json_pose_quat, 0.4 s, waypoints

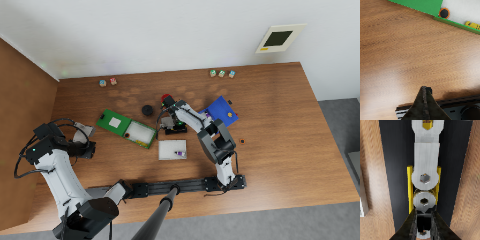R 331 -34 46, 0 2 -100, 100 4 0, 16. L 200 362 214, 20 -4 -98, -20 -98 0, 0. Camera 55 -27 896, 34 -2 -94, -8 -100 -1
{"right": {"position": [0.331, -0.034, 0.046], "rotation": [0.006, -0.691, -0.723, -0.009], "gripper": 0.016}, "left": {"position": [0.200, 0.362, 0.214], "rotation": [0.010, 0.990, -0.099, 0.103], "gripper": 0.000}}

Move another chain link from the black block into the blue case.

{"right": {"position": [0.329, -0.037, 0.044], "rotation": [0.004, -0.692, -0.722, -0.001], "gripper": 0.014}}
